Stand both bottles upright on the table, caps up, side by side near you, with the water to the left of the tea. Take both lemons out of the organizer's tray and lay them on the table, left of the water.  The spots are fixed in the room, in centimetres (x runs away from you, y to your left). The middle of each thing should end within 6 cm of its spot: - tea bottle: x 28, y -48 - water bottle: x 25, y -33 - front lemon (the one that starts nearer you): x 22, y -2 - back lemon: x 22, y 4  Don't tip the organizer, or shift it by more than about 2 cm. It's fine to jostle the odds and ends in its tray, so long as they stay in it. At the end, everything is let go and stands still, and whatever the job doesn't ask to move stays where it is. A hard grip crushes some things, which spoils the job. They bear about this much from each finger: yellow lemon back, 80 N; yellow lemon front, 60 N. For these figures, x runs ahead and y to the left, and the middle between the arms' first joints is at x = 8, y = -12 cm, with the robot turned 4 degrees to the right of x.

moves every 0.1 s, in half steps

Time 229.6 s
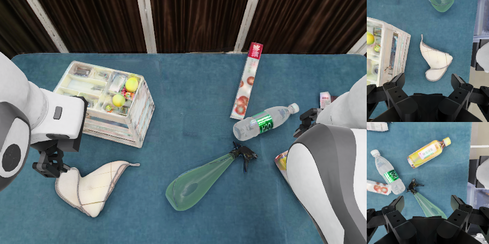C568 R563643287498600500495500400085e560557169 L439643291501600499496499400085e434557174

R507512498500508500500 L503500508500510500460
R517524496500516500500 L508502514500520500460
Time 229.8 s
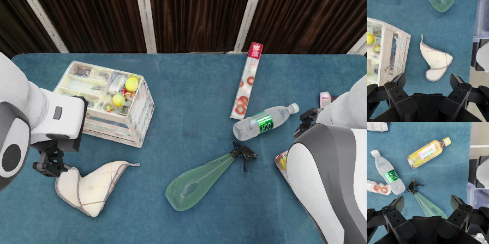C568 R563643287498600500494500400085e560557169 L439643292501600500495500400077e434557174

R531546493500532500500 L515502527500538500460
R545568489500544500500 L519504540500552500468
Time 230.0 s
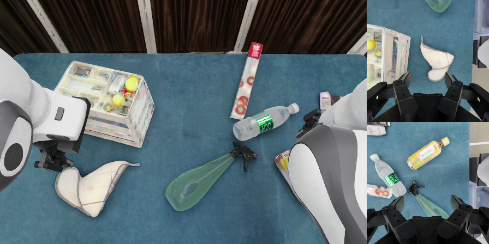C568 R565645287498600500487500401085e559557169 L440643293501600500486500401059e434557175

R555588485500556500500 L521508551500564500478
R560600483498562499500 L522510560497570501487
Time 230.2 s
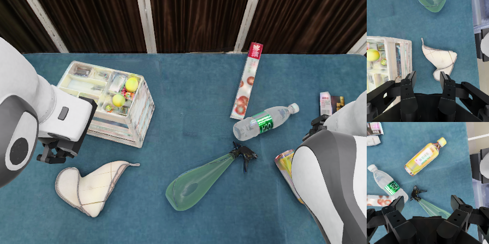C568 R569650286498600501473500404085e557557170 L442643296501600501471501404043e432555177

R561604481498566499500 L523512562497574501500
R561604481498568499500 L522512564497574501500
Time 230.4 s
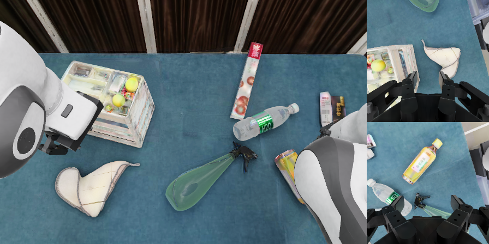C568 R574657285498600501458500409085e556556173 L444643299501600501454501411041e431554182

R561604481498568499500 L522512564497576501500
R559604480498568499500 L522510564497576501500
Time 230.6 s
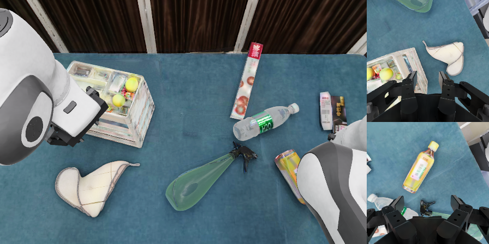C568 R579664284498600501443500418085e555554176 L446643303501600501438501421041e430552187

R559604480498568499500 L522510564497576503500
R558602482498568499500 L522510564499576504500
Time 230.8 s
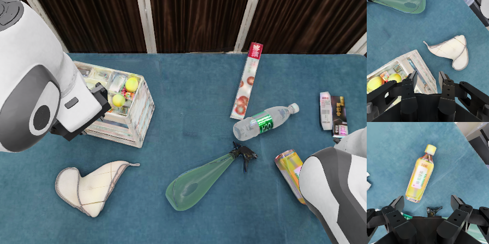C568 R584671283499600502430500429085e554553181 L448644307501600500424501434041e430551192

R551596483498562499500 L522510564499576502500
R546588486498556499500 L524512565499576502500
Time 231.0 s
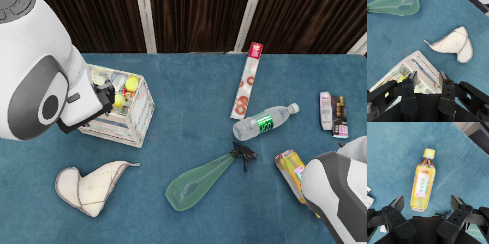C568 R588677282499600502419500441085e555551186 L451644311501600501414501450041e430550196

R535572488498544499500 L522512566499576502500
R525558490497536501500 L522512566499576504500
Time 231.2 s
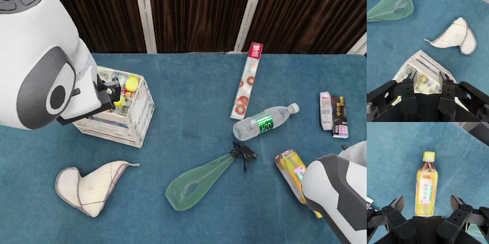C568 R591682281499600502413500450085e556550191 L453644315501600501406501467041e430550201

R513540494497522501500 L522512566499576504500
R504524495500514500500 L523512567499576504500
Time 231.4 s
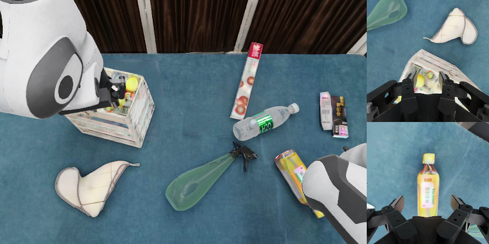C568 R592684280499600501411500454085e557550194 L454644318501600501402501481041e431549204

R499514497500508500500 L520512564499572502500
R496510499 L520510559499568502500
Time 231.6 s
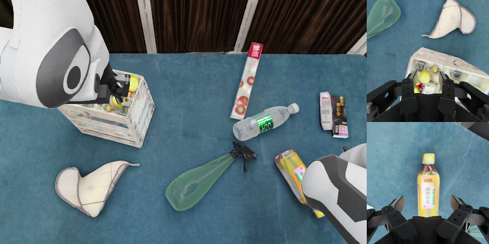C568 R592685280499600501411500455085e557550195 L456645323501600501400501503041e432549209

R497508497 L515510549499554502500
R497508497 L512508541499542502500
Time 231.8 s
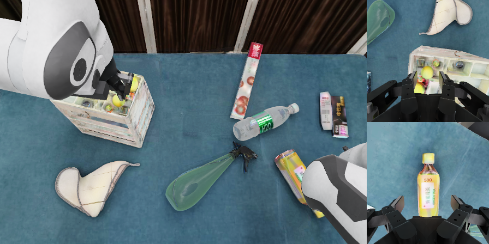C568 R592685281500600501410500456085e557550195 L457645326500600501401500516041e433549212

R497508497 L508508529497526501500
R499508497 L504508519498516499500
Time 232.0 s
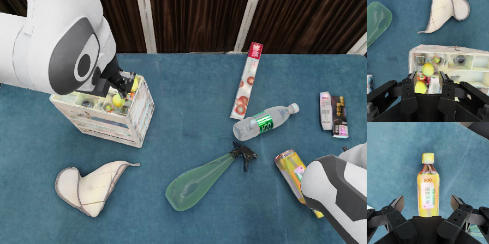C568 R592685280500600501410500456085e557550195 L458645327500600501402500521041e434549214

R499506497 L501506513498510499500
R499504497 L499506508498506499500
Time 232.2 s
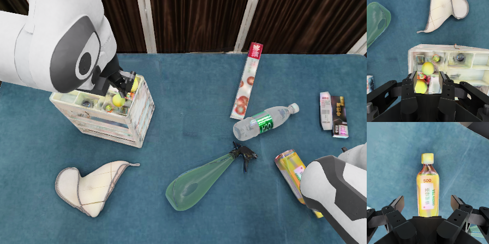C568 R592686280499600501410500457085e557550196 L458645328500600500403499523041e434549215

L500506506
L502506505
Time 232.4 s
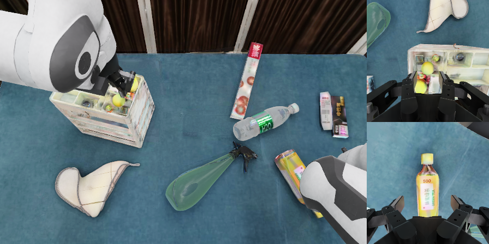C568 R592686280499600501410500457085e557550196 L458645328500600500403500524041e434549215

L502506505
L503504503
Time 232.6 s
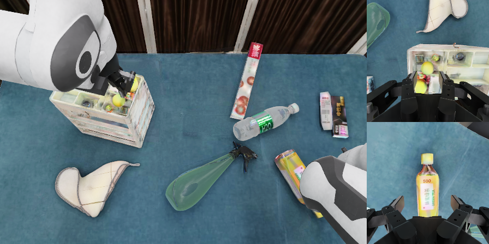C568 R592686280499600501410500457085e557550196 L458646329500600500403500525041e434549216

hold
hold
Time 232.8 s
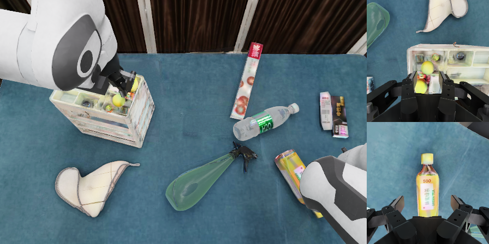C568 R592686280499600501410500457085e557550196 L458646329500600500403500525041e434549216

hold
hold
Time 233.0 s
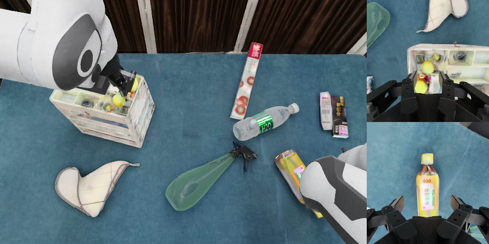C568 R592686280499600501410500457085e557550196 L458646329500600500403500525041e434549216

hold
R499516502 L498512493
R498536506502500501500 L495526490500498500500
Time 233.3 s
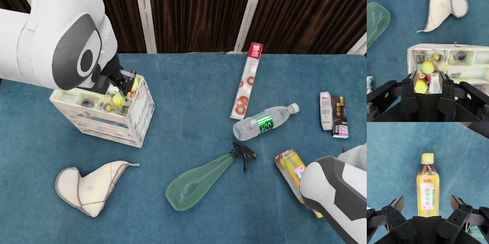C568 R592686280499600501410500457085e557550196 L458646329500600500403500525041e434549216

R495562507504500501500 L495538490
R493584506 L495546490
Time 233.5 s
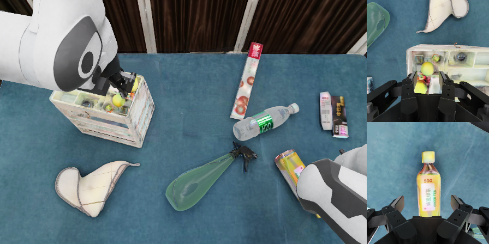C568 R592690281500600504409502458085e558549200 L458648329500600499403500525041e435549217

R492592505500498504500 L497550492
R492594505500496504500 L498548493
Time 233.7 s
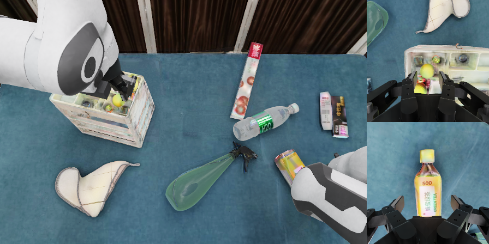C568 R592696281500600505409501459085e561549207 L458651329500600499403500525041e435550218

R493590508500496504500 L498546493
R497586507500496504500 L500542494
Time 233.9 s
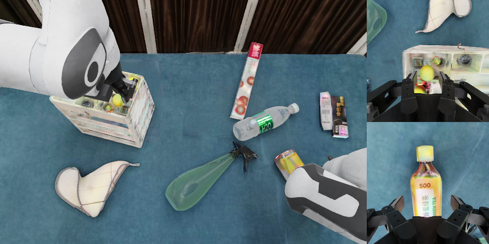C568 R591702281498600506409501459085e564550215 L458654328500600499403500525041e435550219

R502576507500496504500 L500530494
R505566508501494503500 L498520495
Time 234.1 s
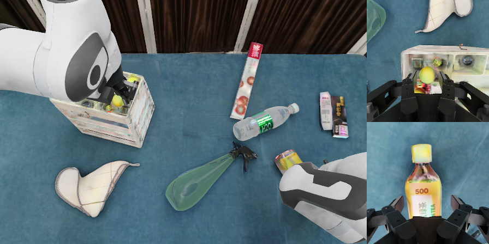C568 R590707280497600506408500460085e567551222 L458656328499600499403500525041e436550220

R506546511500494500500 L498510495
R505528515500494500500 L498506495
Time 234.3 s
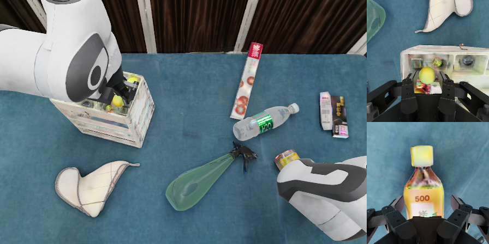C568 R591710280497600507408500460085e568552226 L458657328499600499403500525041e436550220

R502516518500494500500 L498506493
R500508517500494500500 L500506494
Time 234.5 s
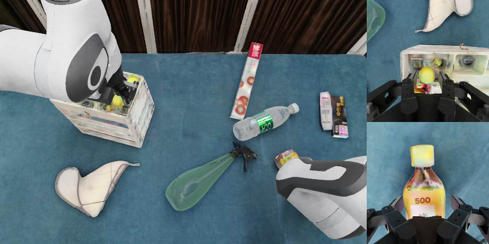C568 R591711280497600506409500460085e568553228 L458657329500600499403500525041e436550220

R500504517500494500500 L498506493503500499460
R499504515499494502500 L498504493503500499460
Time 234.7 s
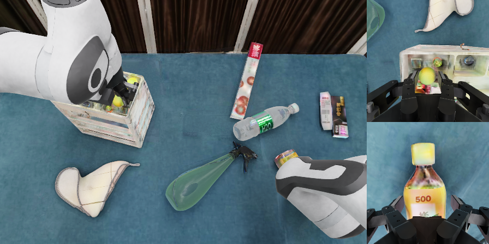C568 R591711281498600507409501459085e568553228 L458658328500600499403500525033e436550220

R500504511499494502460 L498500493501500498462
R500506506499496502460 L498496493500500500472
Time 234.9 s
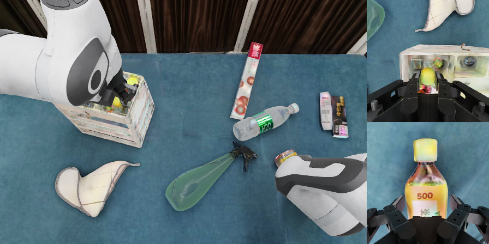C568 R591711282498600507409501458081e568553229 L458658328500600500403500525025e436550220

R499504502499498502460 L498496495500500500475
R498502499499500502460 L497498497500500500475
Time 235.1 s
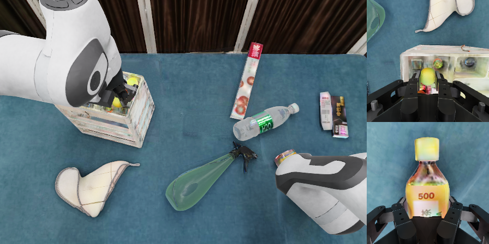C568 R591712282497600507410500457060e569554230 L458658328500600500403500525025e435550219

R498500499499500502460 L498480499500500500475
R498498499499502502460 L498462499
